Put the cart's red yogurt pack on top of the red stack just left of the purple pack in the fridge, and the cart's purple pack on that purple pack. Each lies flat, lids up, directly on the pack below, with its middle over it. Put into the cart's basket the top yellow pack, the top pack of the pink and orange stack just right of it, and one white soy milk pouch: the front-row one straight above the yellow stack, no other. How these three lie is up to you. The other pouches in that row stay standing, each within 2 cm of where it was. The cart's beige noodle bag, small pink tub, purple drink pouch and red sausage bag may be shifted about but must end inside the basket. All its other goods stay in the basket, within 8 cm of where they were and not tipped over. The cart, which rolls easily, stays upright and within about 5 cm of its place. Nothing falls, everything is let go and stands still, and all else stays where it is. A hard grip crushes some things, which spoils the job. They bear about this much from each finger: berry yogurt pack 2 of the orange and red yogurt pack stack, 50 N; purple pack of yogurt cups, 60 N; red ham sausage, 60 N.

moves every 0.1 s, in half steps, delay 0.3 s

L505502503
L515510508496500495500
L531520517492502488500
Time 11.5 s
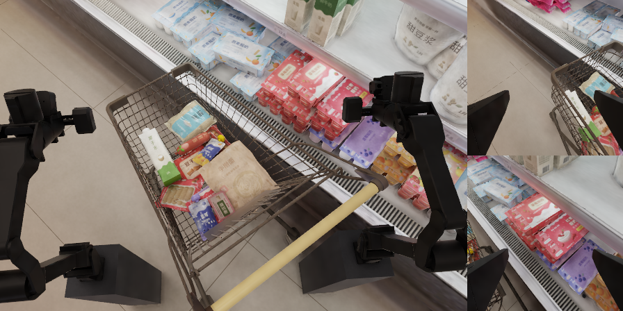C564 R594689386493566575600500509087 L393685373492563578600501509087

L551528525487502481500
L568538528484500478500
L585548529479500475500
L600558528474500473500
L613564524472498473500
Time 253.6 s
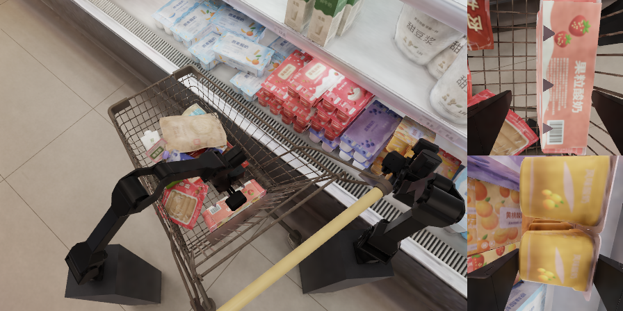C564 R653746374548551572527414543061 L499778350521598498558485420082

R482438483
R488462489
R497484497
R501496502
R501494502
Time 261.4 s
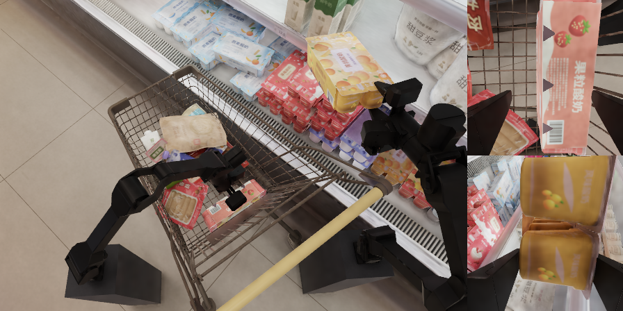C564 R578653368467522592489403520061 L499778350521598498558485420082

R404484458516462511490
R429488462513472508490
R458494476508484504490
R484496490503494501490
hold
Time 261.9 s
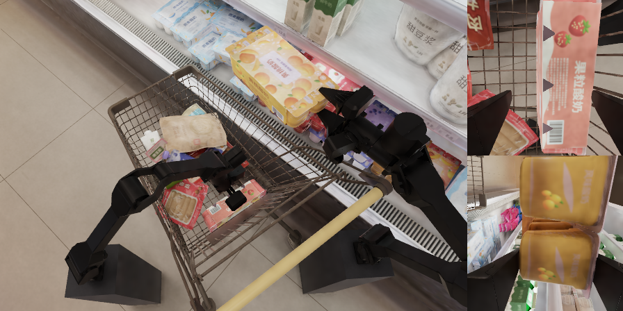C564 R547649360431502573495400498061 L499778350521598498558485420082

hold
hold
hold
hold
hold
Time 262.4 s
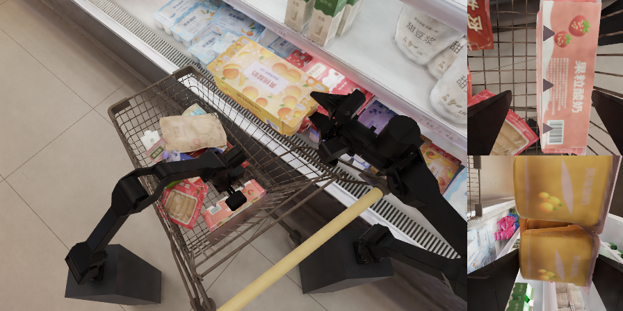C564 R543649358428500569496400496060 L499778350521598498558485420082

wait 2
L504492501500498500500
L512474504503492495500
L526444508506486487500
L535416510510478480500
L541390510510472473500
L544368505510466467500
L542348501508464461500
L537332492506462454500
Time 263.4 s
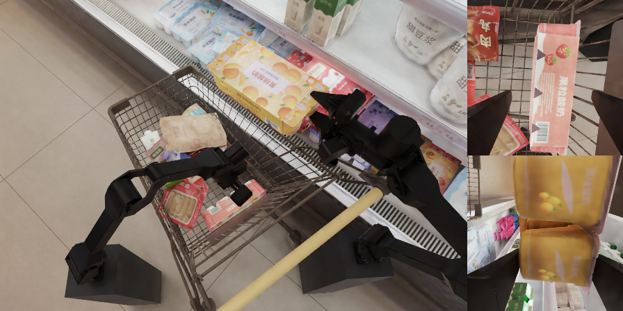C564 R543649358428500569496400496060 L505765352531595505565483426082

L527322487503462451500
L518318477498464448500
L505318471495466447500
L494324464493472446500
L483336461491476446500
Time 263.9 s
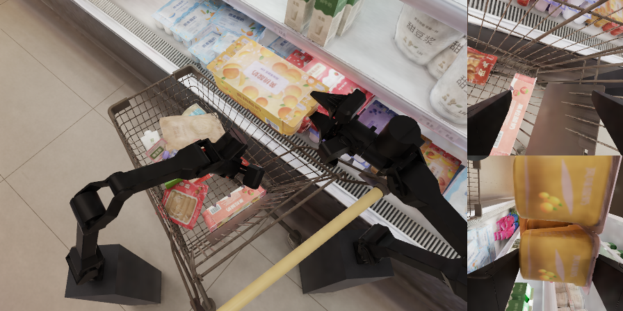C564 R543649358428500569496400496060 L515725351558577525575460448082

L477350461489480449500
L473372463487484456500
L472396467488488464500
L477426474491492473500
L485458486495496485500
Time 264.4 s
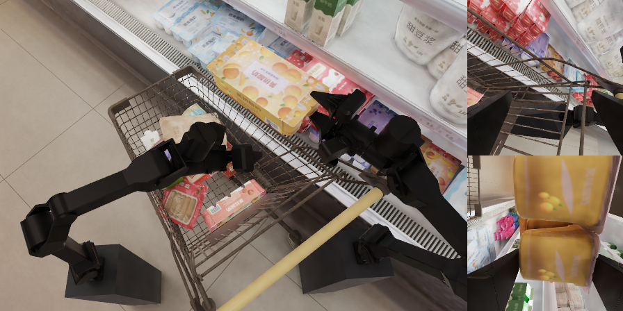C564 R543649358428500569496400496060 L513683342580548537559426468082

L494486494498498494500
hold
hold
hold
hold
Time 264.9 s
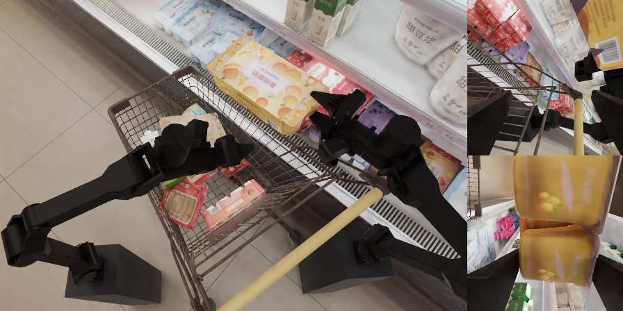C564 R543649358428500569496400496060 L509669338585536539548416474082

hold
L501492510498494494500
L501472534495478478500
L497446556488460458500
L487430570483448442500
L478426566482448434500
L472434556484458438500
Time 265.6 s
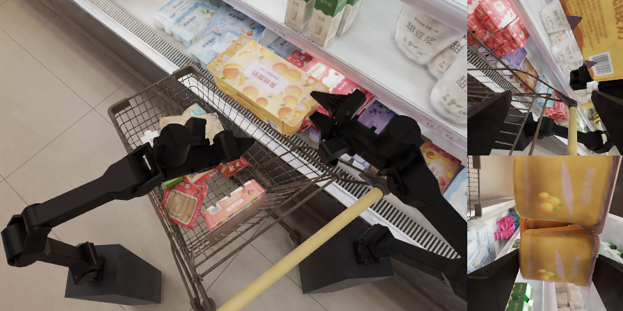C564 R543649358428500569496400496060 L509666342584528547541411481082

L478458535490474457500
L490484514496490482500
L497498503
hold
hold
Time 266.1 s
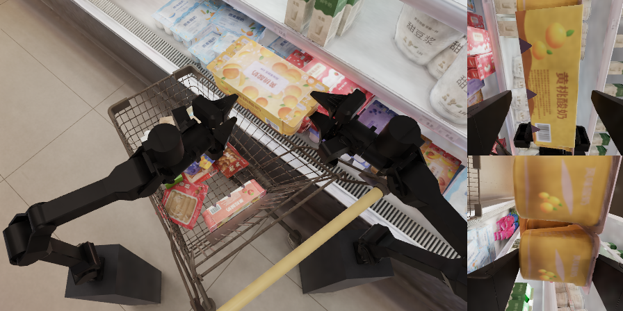C564 R543649358428500569496400496060 L505651355568500573501400499082

hold
L512500504499498496500
L522500510498498494500
L527498510497498492500
L522498510498496494500
L518498509500496494500
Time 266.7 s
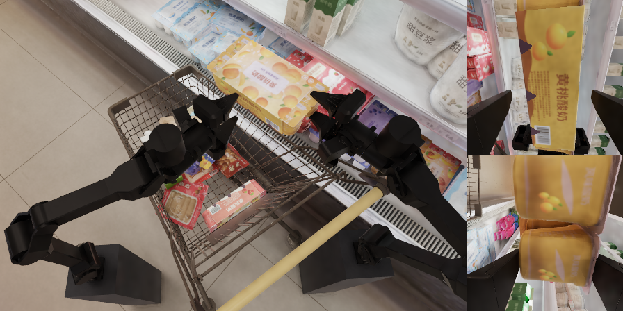C564 R544649358428500569496400496060 L506651355568499573500400500082

L515498508500498494500
L513498508
L510498511
L508496512
L508496510
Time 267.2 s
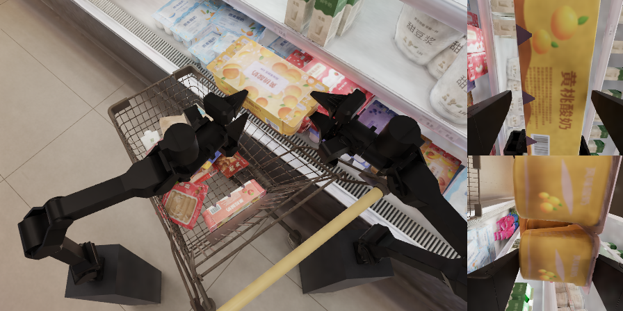C564 R544649358428500569496400496060 L511651358566497575495400500082

L507498508
L507500508
L506498506
L506498506
L506498506
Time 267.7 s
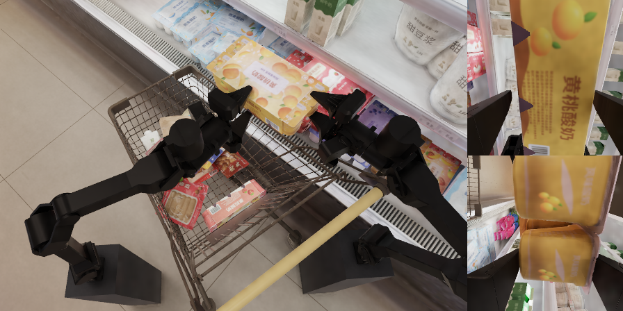C564 R544649358428500569496400496060 L513651360566497575494400501082

L507498508
L506498506
L504500507
L507500508
L507498508
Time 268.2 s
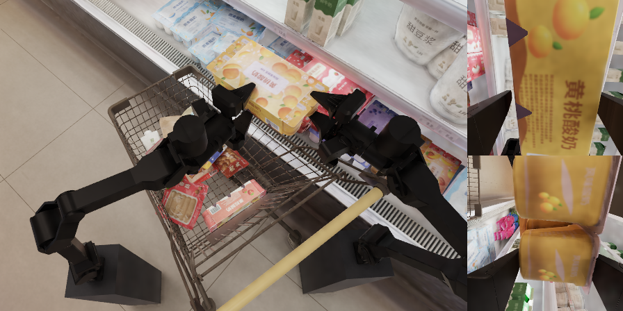C564 R544649358428500569496400496060 L515651362566497575494400501082

L506498506
L504498505
L501500504500500500460
L501500502500500500460
L500500500500500500460
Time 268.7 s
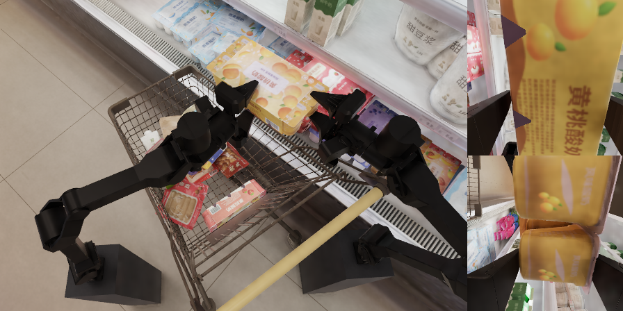C564 R544649358428500569496400496060 L516651364566497575494400501082

R499502498500500500460 L500500500500500500460
R499502498500500500460 L500498500500500500460
R500502500500500500460 L500500500500500500460
hold
hold
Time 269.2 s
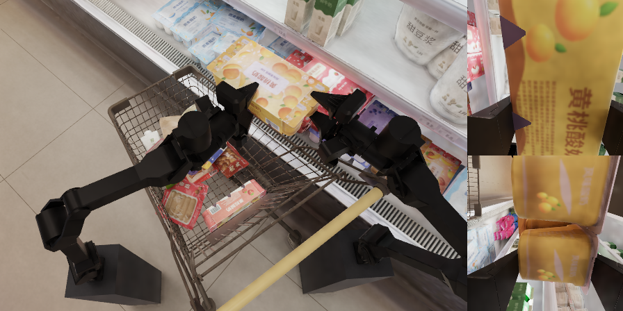C564 R544648358428500570496400496058 L517651364566497575495400501057

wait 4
R498506501497500499529
R497514503497500497529
R506510494497500499527
R513512487497500497506 L498496501
R516510484 L497490499
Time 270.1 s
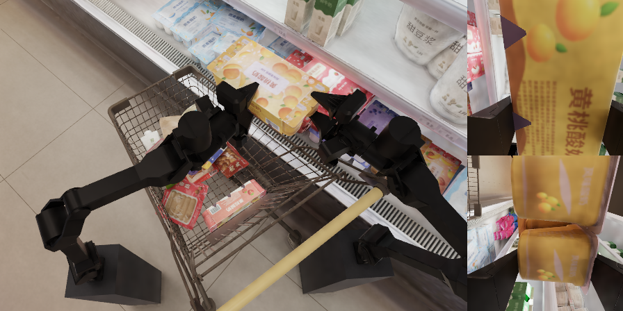C564 R544648358428499570497400495070 L517652364566498575495400501057

R515510487 L494490502
R513512489 L497494499
R511512490 L497496499
R508512493
R507514496
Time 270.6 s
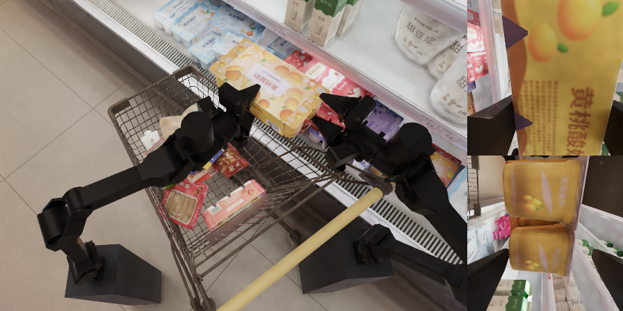C564 R547647355428498570497400495086 L517653364566499575496400502057

R507514496
R507514496
R505514496
R503514497
R503514497
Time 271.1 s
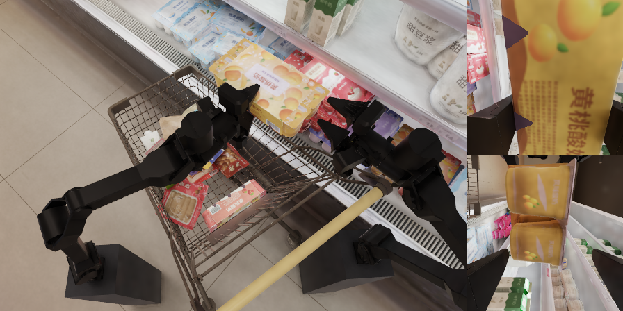C564 R550647352428498570497400494086 L517654364566499575497400502057

R504514499
R504514499
R504514499
R505514496
R505514496
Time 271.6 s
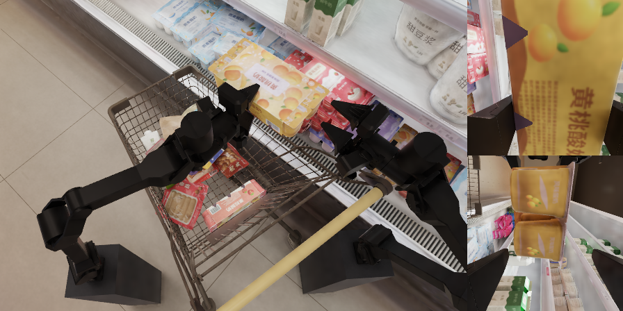C564 R552647350428498570497400494086 L517653364566499575497400502057

R503514497
R502516499
R504514499
R502514499
R501512502
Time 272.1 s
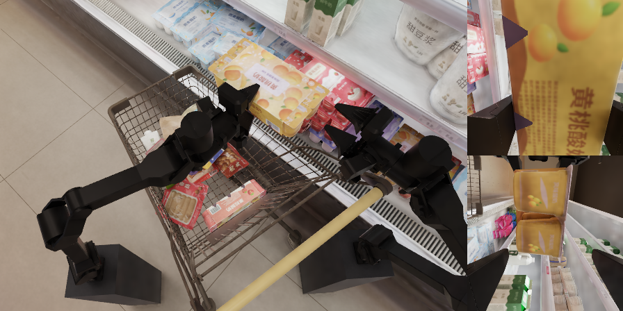C564 R554647348428498570497400494086 L517653364566499575497400502057

R499512504
R497512505
R497512503
R497512503
R497510505
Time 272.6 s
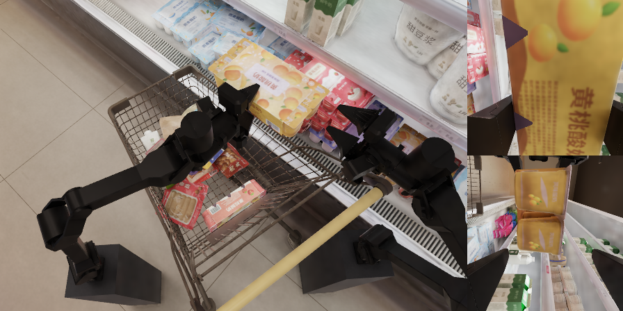C564 R555647348428498570497400494086 L517653364566499575497400502057

R499506503
hold
hold
hold
hold
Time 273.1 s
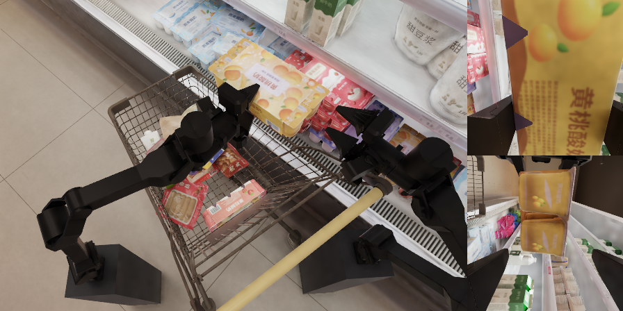C564 R554648348428499569497400495086 L517653364566499575497400502057

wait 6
L501502502501500502490
L503510503501498510490
L504522507503498522490
L508538510505500534490
L508552512506502542490
L507562515509504552490
L504570513509506560490
L499576511509510566490
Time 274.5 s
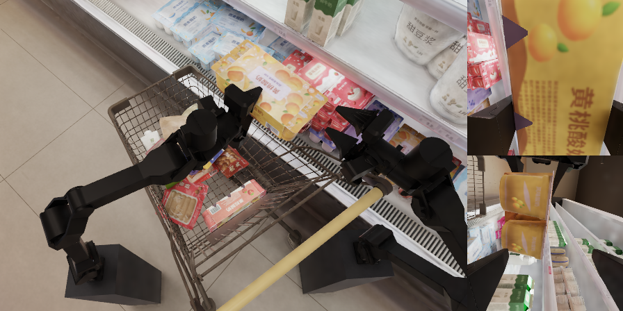C564 R554649348428499570497400496086 L518658365565508575513401499057

L492582509509514571490
L485586507507516573490
L479588501506520576490
L472586497504526577490
L464586493502530575490
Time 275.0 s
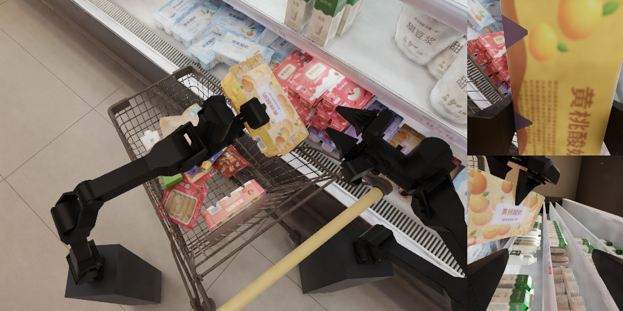C564 R554649348428499570497400496086 L517676368561538570562422488057

L456582489499534574490
L451576485497536573490
L447570480493538570490
L444560476490540564490
L443554475488540559490
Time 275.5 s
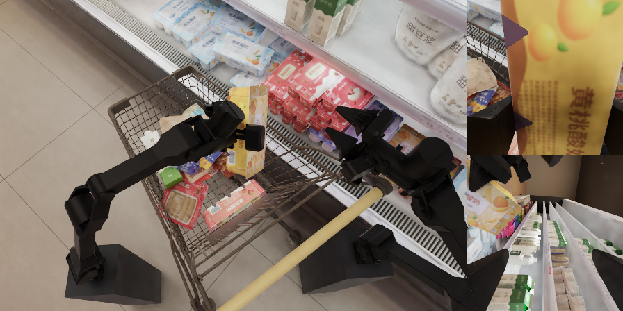C564 R554649348428499570497400496086 L507696366543571557590473466057

L445546474486538553490
L447538473484534547490
L452530476484532541490
L456524476486528534490
L464518480488524527490
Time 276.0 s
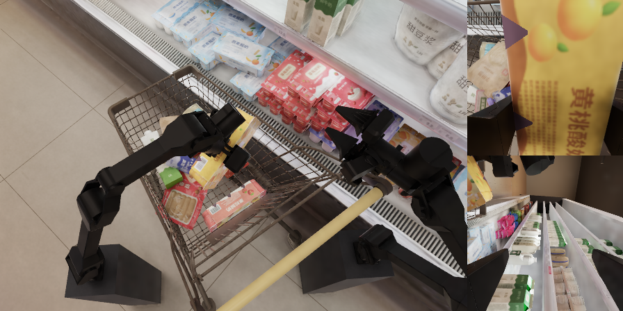C564 R554649348428499570497400496086 L494708360519591538576511436057

L474516485490516520490
L484510490492510513490
L492506494496504506490
L495506497
L495506497
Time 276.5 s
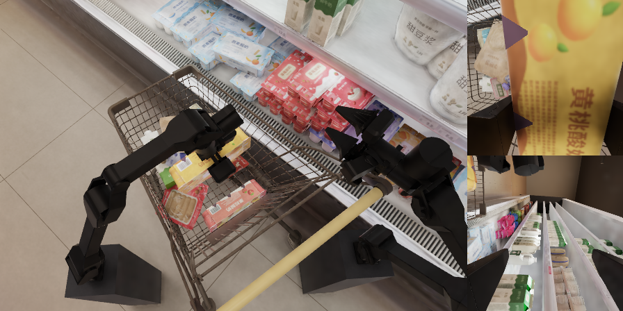C564 R554649348428499570497400496086 L486711355504597526558518421057

L495506497
L496504499
L497504499
hold
L497504499
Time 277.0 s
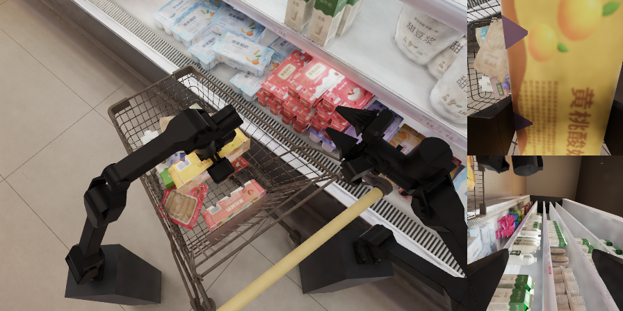C564 R554649348428499570497400496086 L486711355504597525557518420057

hold
hold
hold
hold
hold
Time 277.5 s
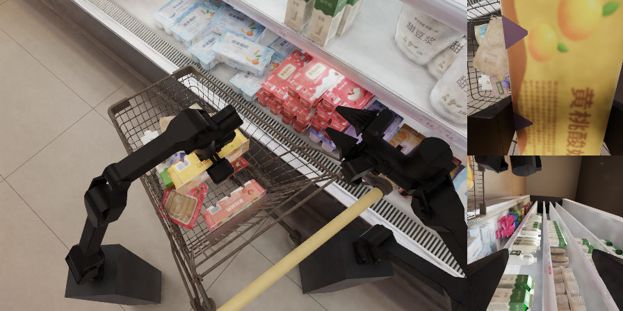C564 R554649348428499570497400496086 L485712355503597524557518420057

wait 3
L506520506496500501490
L526570521489500499490
L542636537480500498490
L545696546472500499490
L533728542467500496490
L514736531466500494490
L499720515470500493490
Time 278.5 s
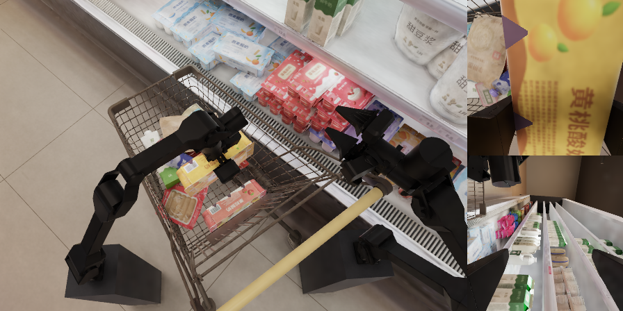C564 R554649348428499570497400496086 L490730360504599516558510419057

L490676501475500494490
L489610493484500495490
L497542497494500496490
L502506499
hold
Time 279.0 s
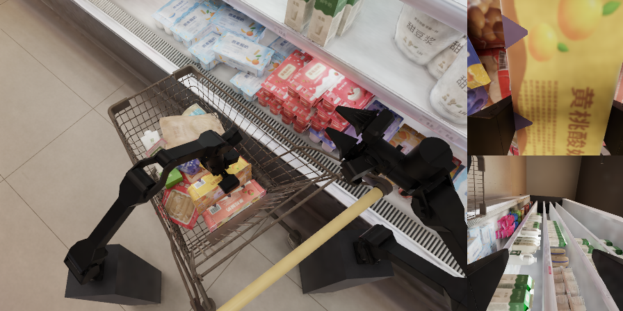C564 R554649348428499570497400496086 L490782364508599491558488420057

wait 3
L499504498
L500506500
L500510500
L499512498
L499512498
L499510498
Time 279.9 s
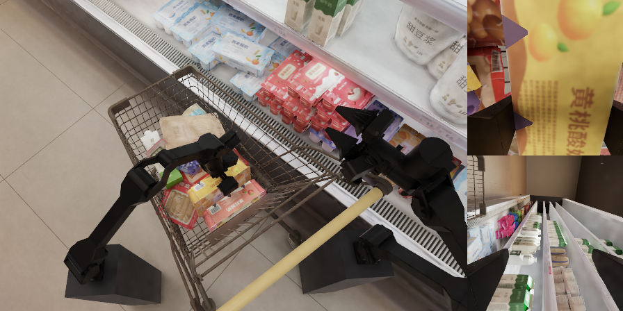C564 R554649348428499570497400496086 L490785364509599490558487420057

L500510500
L500510500
L500510500
L502510499
L500510500
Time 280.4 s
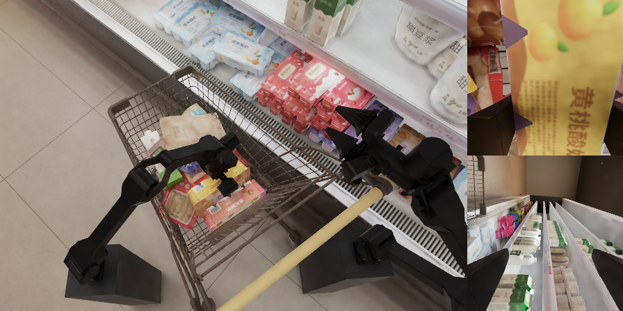C564 R554649348428499570496400496086 L490787364509599490558487420057

L502510499
L500512500
L500512500
L500510500
L499510498
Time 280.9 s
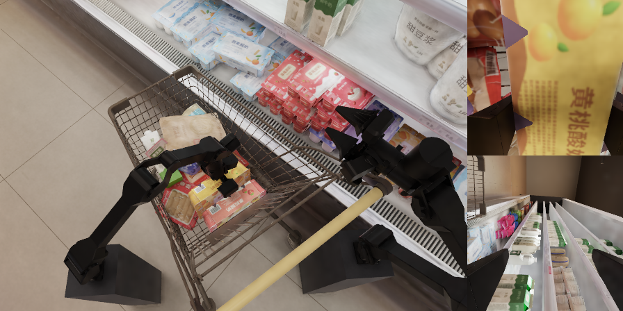C564 R554649348428499570496400496086 L490789363509599490558486420057

L499512498
L500512500
L500512500
L500514500
L497518499
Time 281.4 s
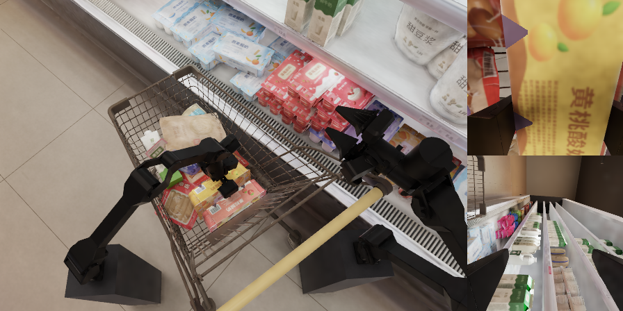C564 R554649348428499570496400496086 L490791363510599490558486420057

L500500500
L500500500500500500490
L501506502
L497506499
L497506499500500500526
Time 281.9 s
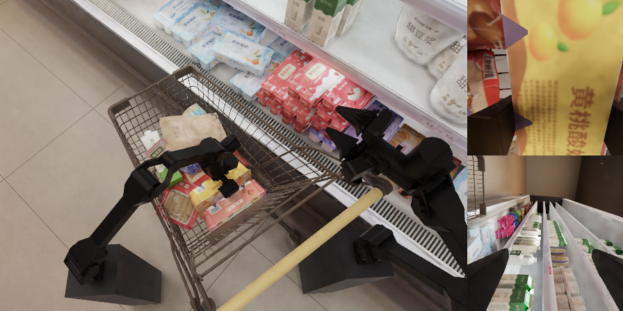C564 R554649348428499570496400496086 L491791364510599490558486420057

L500506500500500500526
L498506501501500502523
hold
L497502499
L496502499
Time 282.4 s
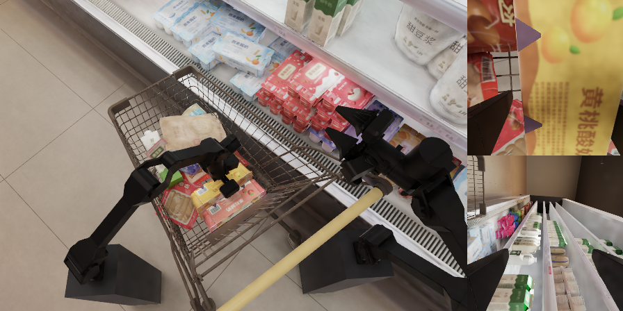C564 R554649348428499570496400496086 L492791364512599490558486420082

L496502499
hold
L495470504
L493440504
L494422506
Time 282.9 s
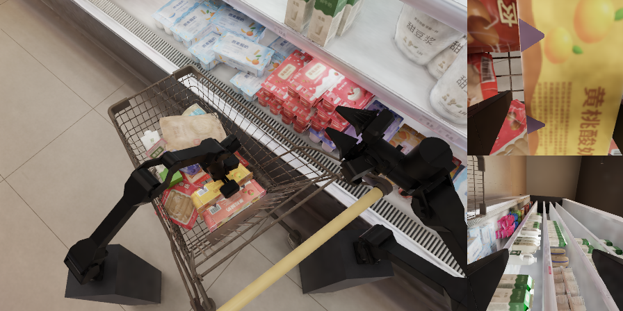C564 R554649348428499570496400496086 L492791364512599491557486419082

L498418507
L499450504
L503482501
L504498499
L505498496
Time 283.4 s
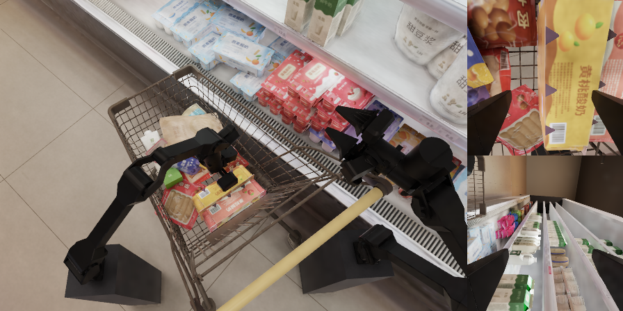C564 R554649348428499570496400496086 L489777366510599491558487420082

L506498498
hold
L504498499
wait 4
L502494499
L506480500503500495500
L516456499507502489500
L524432496510502486500
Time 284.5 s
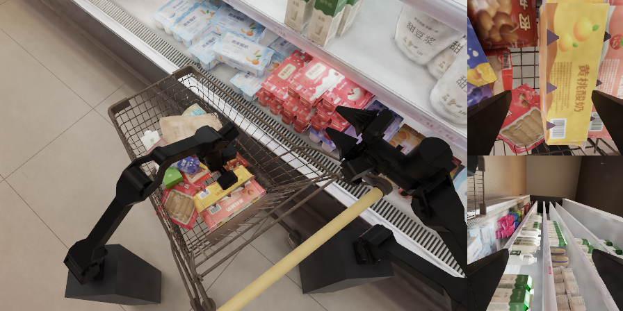C564 R554649348428499570496400496086 L489776366510599491558487420082

L529410492511504484500
L532392487515504480500
L534376480517506475500
L530362471520506472500
L525348462521508468500
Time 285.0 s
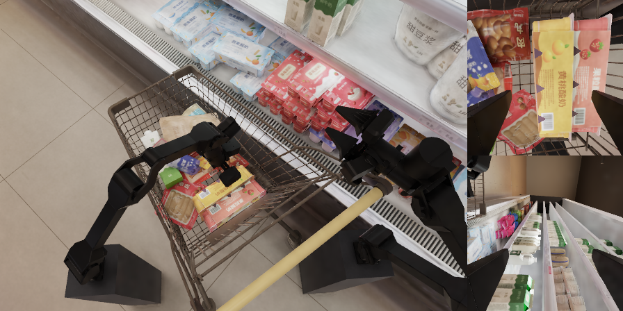C564 R554649348428499570496400496086 L495761365520598498555487417082

L518340452521508468500
L508332442522508463500
L497332434521508461500
L485332423521510461500
L472336415521512461500
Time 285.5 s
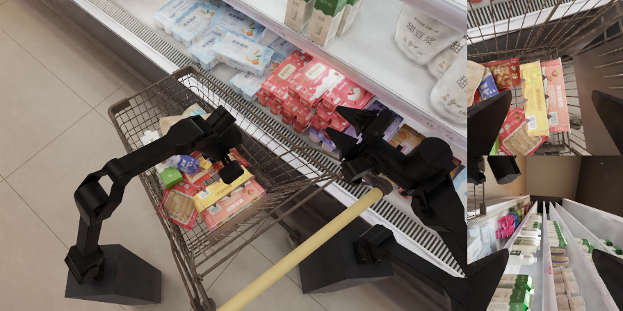C564 R554649348428499570496400496086 L502723357545588513546490412082

L459342408522512459500
L449354403522512459500
L438366402520512460500
L429378401518514460500
L422392404517514461500
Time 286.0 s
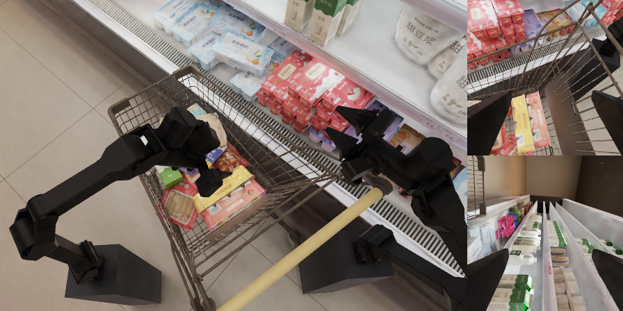C564 R554649348428499570496400496086 L496681337574563523534493406082

L419406409515514463500
L417422416514512466500
L417434422515510468500
L422448431511510471500
L430458441510510473500
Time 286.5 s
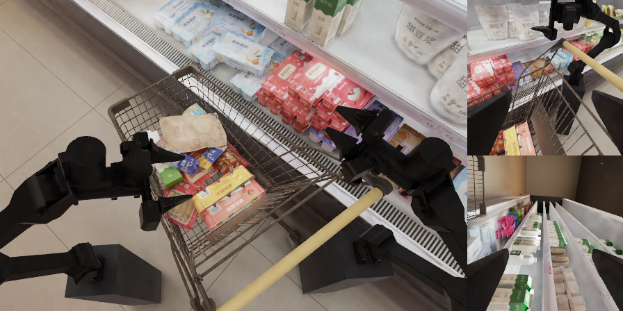C564 R554649348428499570496400496086 L478652313593531521522499403082

L440470452508508479500
L451478461507506483500
L463486472504504488500
L480492483502504493500
L492498494
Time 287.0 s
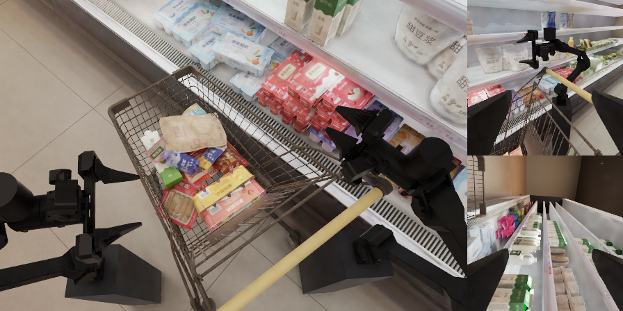C564 R554649348428499570496400496086 L461640298599507515515505401082

hold
hold
hold
hold
hold
